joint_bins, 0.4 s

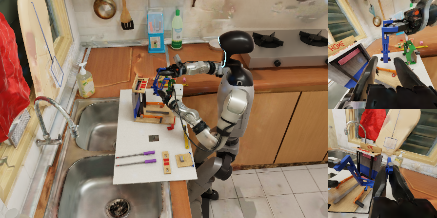R joints -13 -57 8 -31 50 19 -4, 352 -125 174, 89 45 5, 44 -89 16, 6. L joints -18 17 -15 -28 -4 28 -37, 312 -21 135, 54 -83 -9, -80 -49 -35, 35. Camera 143 1033 919, 12 -76 -64, -99 -16 0

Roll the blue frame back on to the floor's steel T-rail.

130 126 127 125 127 127 129 0 128 127 129 127 127 130 128 123
